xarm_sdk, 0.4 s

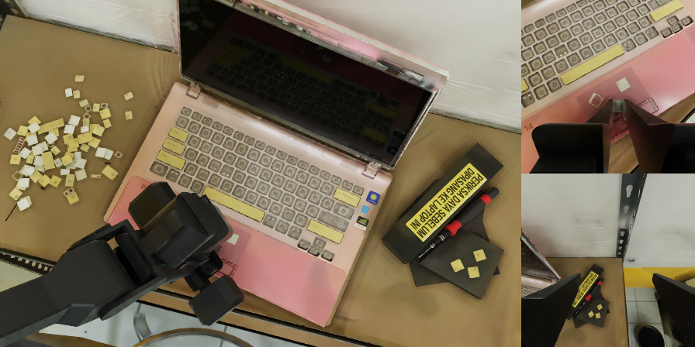R 356 -311 263, 74 1 -67, 0 -100 -1, 85. L 253 98 34, 40 -32 -86, -65 -76 -2, 12. Camera 127 -4 877, 27 7 -96, 25 -97 0
right.set_servo_cartesian([356.1, -311.0, 263.3, -179.0, -48.0, -0.8])
right.set_gripper_position(841)
left.set_servo_cartesian([252.8, 98.3, 33.9, -178.6, -30.5, -41.4])
left.set_gripper_position(115)

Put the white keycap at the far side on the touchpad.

right.set_servo_cartesian([356.0, -311.0, 263.2, -178.9, -48.0, -0.9])
left.set_servo_cartesian([253.2, 99.3, 30.9, -178.7, -30.5, -41.4])
left.set_gripper_position(263)
